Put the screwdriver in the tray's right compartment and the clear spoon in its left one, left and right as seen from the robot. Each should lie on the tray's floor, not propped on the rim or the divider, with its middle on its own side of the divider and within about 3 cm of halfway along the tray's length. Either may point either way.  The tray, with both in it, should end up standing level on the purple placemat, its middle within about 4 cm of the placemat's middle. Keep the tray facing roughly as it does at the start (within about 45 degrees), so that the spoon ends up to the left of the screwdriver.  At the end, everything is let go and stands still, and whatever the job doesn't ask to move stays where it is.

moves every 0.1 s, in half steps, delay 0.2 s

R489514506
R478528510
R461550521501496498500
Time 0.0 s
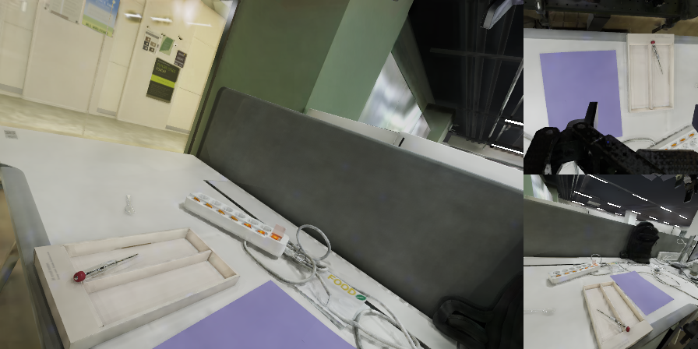C512 R527461321465594496429476566088e446396269

R448568530500494494500
R428586537502490490493
R415598538501486487493
R404606538502484486486
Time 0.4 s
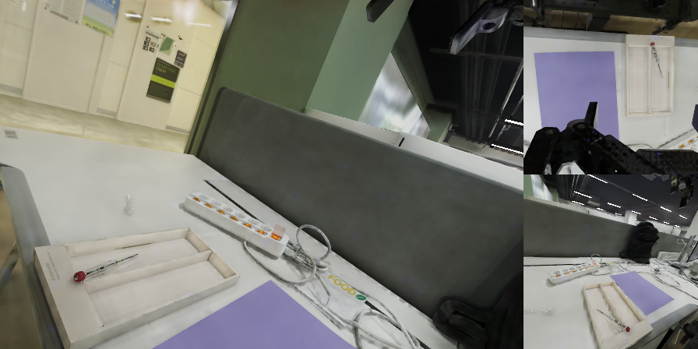C512 R523468324465593495427476564088e445396268

R401610535501484483493
R403612531501482481486
R405614530502482479493
R408612529502482479485
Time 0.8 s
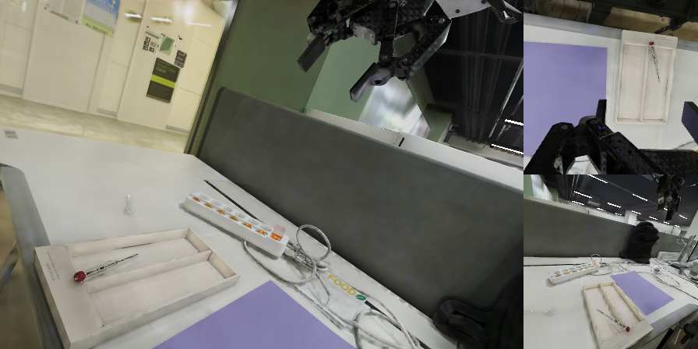C512 R510484332469595493421478557073e440395265

R408612529502482479490
R410612528501482481485
R412610529501482481492
R415610532501482481486
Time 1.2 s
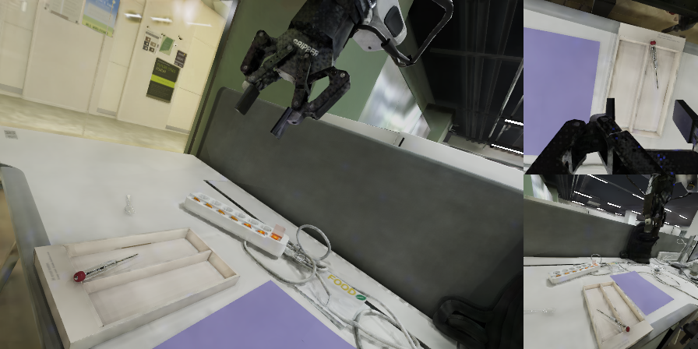C512 R497502339477597491414484548058e435395263

R416610535501480481493
R420614536501480481487
R424618538501480483493
R428624537500482485488
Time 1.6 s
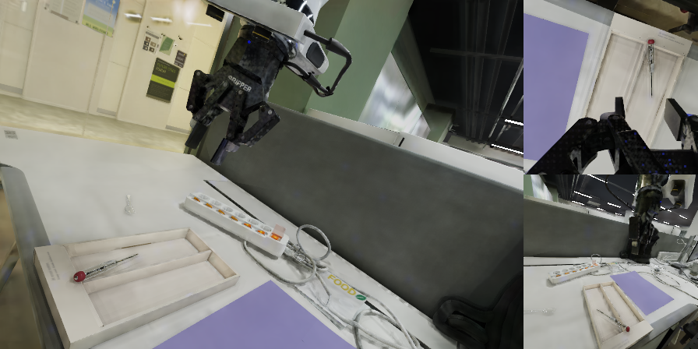C512 R483519345485598490408490537043e434395265

R433628537500482485494
R440634536499486487495
R445636533498490488500
R458630528499494493500
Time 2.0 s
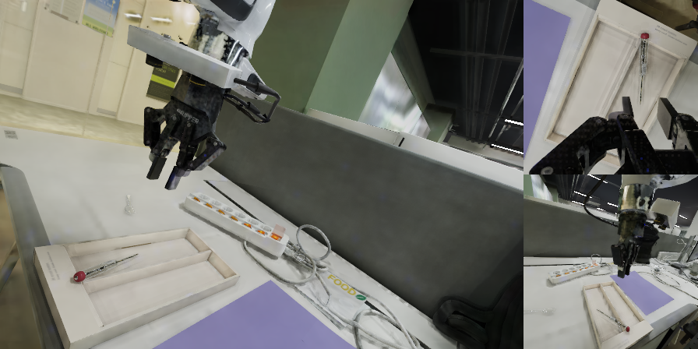C512 R471536350493599489404496527030e437396274

R468624524
R483604519
R494586515
R499554517
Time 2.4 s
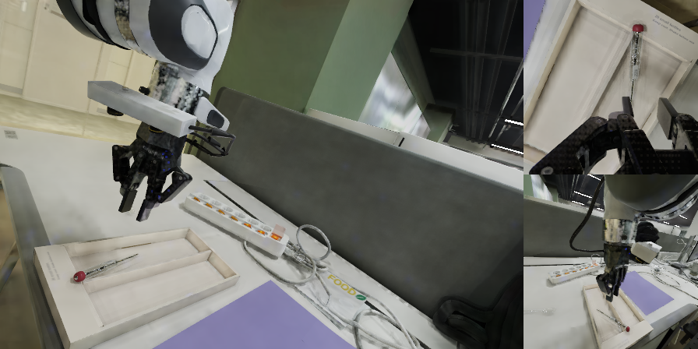C512 R464555353497599489403500523030e443399289

R502528516
R506510516
R507500514
R508498512
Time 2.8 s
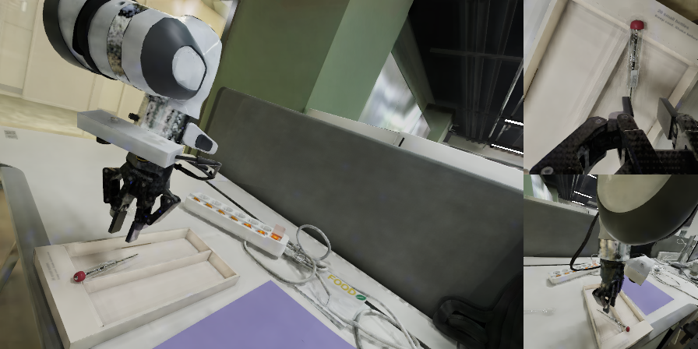C512 R462563353496599488403499523030e448403298

R507498509
R506500507
R503500503
hold
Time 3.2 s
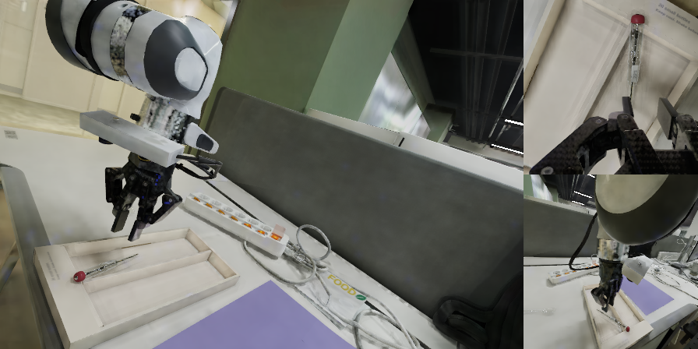C512 R463563354497599488403500523030e448403299

hold
hold
hold
R501518503
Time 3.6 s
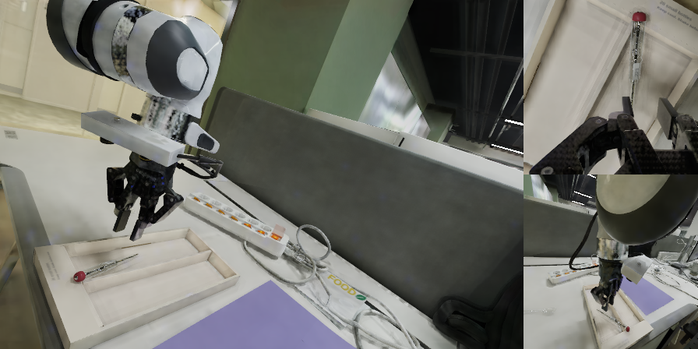C512 R463563355498599489403500524030e448403299

R505534504
R504550506
R504558506
R502556505
R502548505
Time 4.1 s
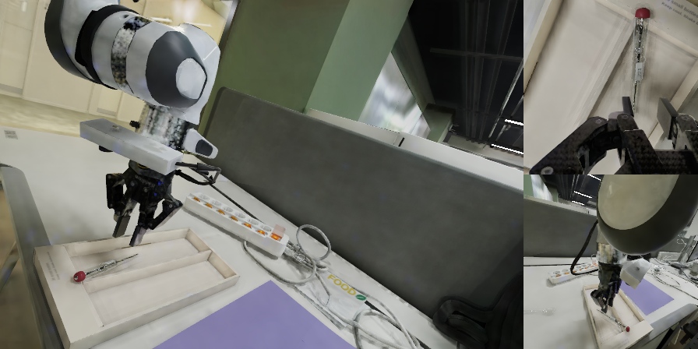C512 R464567355498599489403501524030e450405302

R500536504
R500526504
R500522504
R501520503
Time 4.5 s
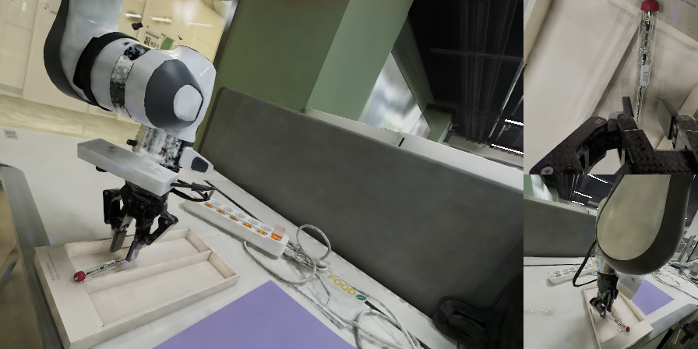C512 R464574355498599489403500524030e453409309

R501520503
R501520503
R499516502
R499512502
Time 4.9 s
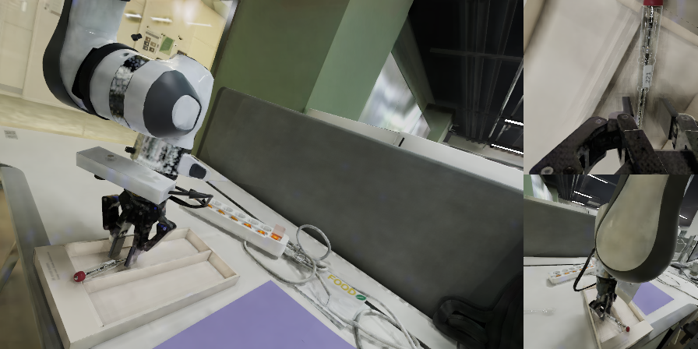C512 R464577355498599489403500524030e454411312

R499506502
hold
hold
hold
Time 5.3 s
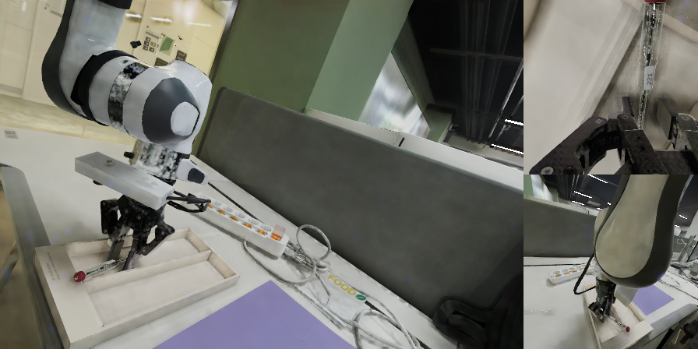C512 R464579356498599488403500524030e454413314

R502500501500500500470
R502500501500500500470
R501500498500500500472
R502500496499500502482
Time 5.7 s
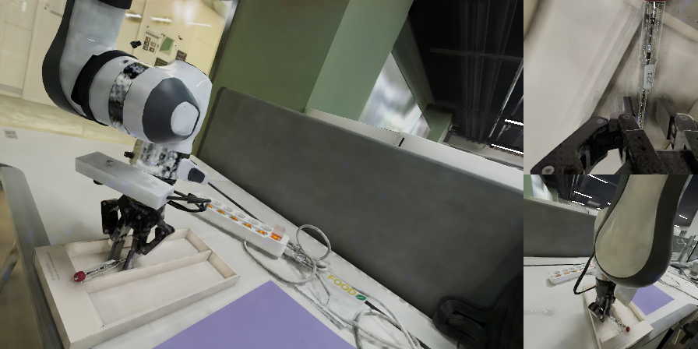C512 R464579356498599489403500524023e454413314

R502500496499500502492
hold
hold
hold
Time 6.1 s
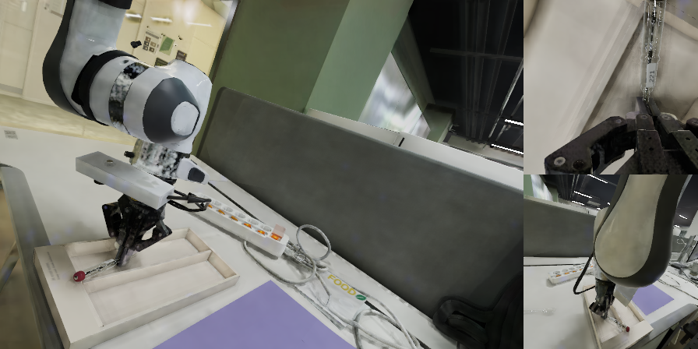C512 R464579356498599489403500524003e454413314

hold
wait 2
R496500498
R496478498
R496454498
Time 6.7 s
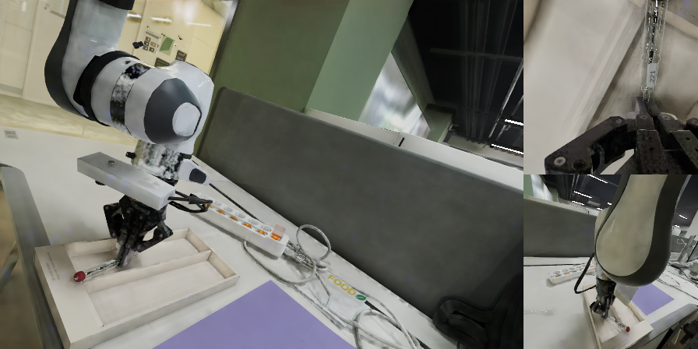C512 R465579356497599489403500524003e455413313

R496432498
R500412500
R500422500
R498440495
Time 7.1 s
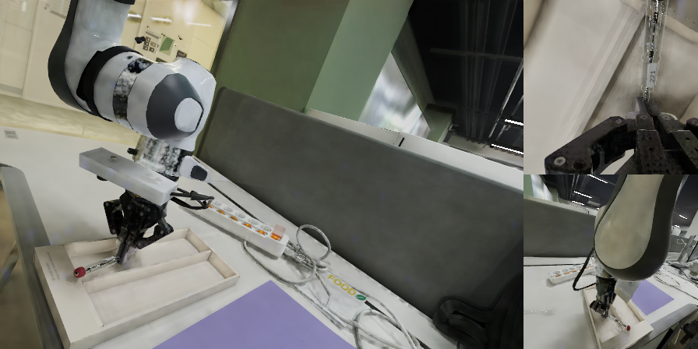C512 R464575356496599488403499523003e454411310

R496460490
R494476489
R494482489
R495484491
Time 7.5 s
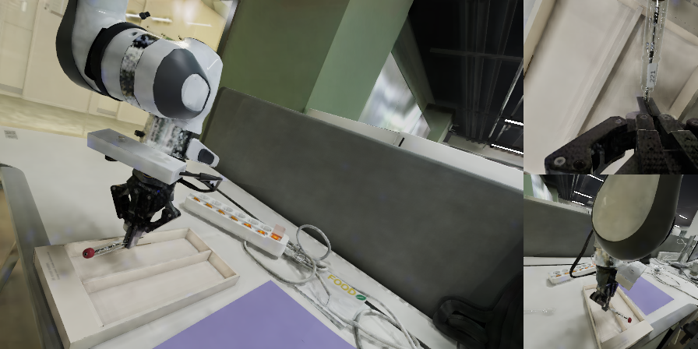C512 R465569357497599488403500523003e452407306

R496484494
R497486497
R498490499
R500494500
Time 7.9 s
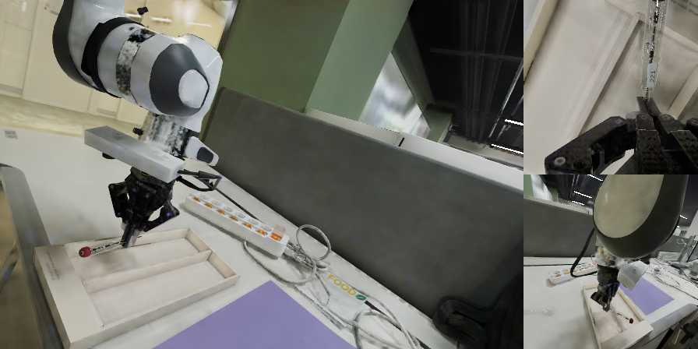C512 R464568356497599488403500524003e451406304

hold
hold
R499504502
R499506502
